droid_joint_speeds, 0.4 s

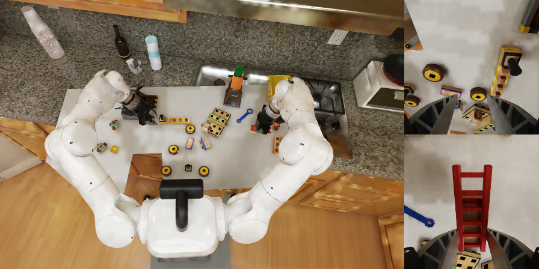R joints 61 -60 -94 -79 -103 7 -70, 437 -331 140, 3 22 -98, -99 16 0, 31. L joints -46 -64 72 -70 92 3 72, 481 141 146, -2 -50 -87, 100 1 -3, 36. Camera -117 -39 1085, 48 -3 -88, -3 -100 2

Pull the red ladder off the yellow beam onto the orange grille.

[0.04, 0.17, -0.18, 0.08, -0.11, 0.15, -0.04, 1.00, 0.00, 0.00, 0.00, 0.00, 0.00, 0.00, 0.00, 0.57]
